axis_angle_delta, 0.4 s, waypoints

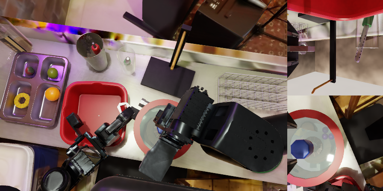R 239 -40 233, -1 1 -100, 38 93 0, 54. L 271 83 138, 80 -60 2, -2 2 100, 42. Camera 183 25 802, 22 4 -97, 17 -99 0

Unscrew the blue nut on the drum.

right position: -0.2 0.4 -0.1; rotation: -0.28 -0.47 0.84 2.2; gripper: 5.5
left position: -0.1 0.0 -0.5; rotation: 0.73 0.68 -0.08 1.1; gripper: 0.0
